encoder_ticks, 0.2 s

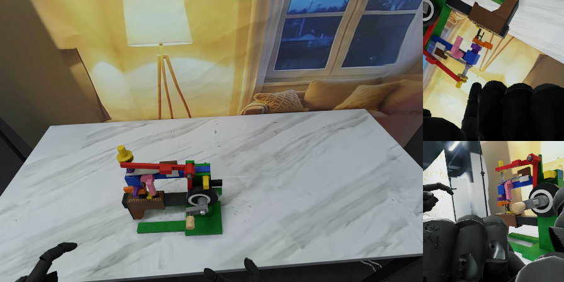R joints -129 -63 66 -107 90 20 22, 226 -31 162, 86 24 46, 2 -90 44, 68, tips -12 -99 214, 8 -184 213, -1 -111 118, 8 -116 107, 22 -114 97. L joints -18 36 89 -118 28 -5 66, 239 275 189, 56 -81 -20, 83 54 15, 68, tips -41 112 203, -25 190 201, -10 125 107, -2 127 93, 8 125 80. Camera 77 -4 704, 72 -1 -70, -4 -100 -2
578,1335,2802,833,3074,2279,2296,68,-12,-99,214,8,-184,213,-1,-111,118,8,-116,107,22,-114,97,1840,2461,3066,707,2363,1991,2796,68,-41,112,203,-25,190,201,-10,125,107,-2,127,93,8,125,80

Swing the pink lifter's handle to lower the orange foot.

done
